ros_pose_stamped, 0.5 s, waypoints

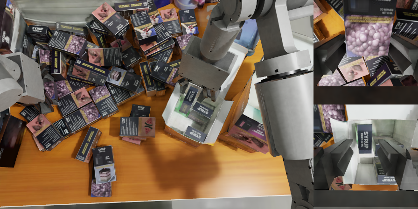R 555 -192 135, -1 -1 -100, -47 -88 1, 36. L 585 192 66, 17 3 -99, 97 19 17, 55. Camera 353 -82 728, 28 -3 -96, -2 -100 2
right_pose: {position: {x: 0.5546, y: -0.1915, z: 0.1346}, orientation: {x: 0.970, y: -0.244, z: -0.005, w: 0.004}}
right_gripper: {position: 0.0358}
left_pose: {position: {x: 0.5848, y: 0.1925, z: 0.0661}, orientation: {x: 0.634, y: 0.769, z: 0.067, w: 0.055}}
left_gripper: {position: 0.0546}

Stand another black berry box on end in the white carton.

right_pose: {position: {x: 0.5540, y: -0.1892, z: 0.1672}, orientation: {x: 0.970, y: -0.244, z: -0.005, w: 0.004}}
right_gripper: {position: 0.0494}
left_pose: {position: {x: 0.5745, y: 0.1781, z: 0.0898}, orientation: {x: 0.633, y: 0.769, z: 0.066, w: 0.056}}
left_gripper: {position: 0.0480}
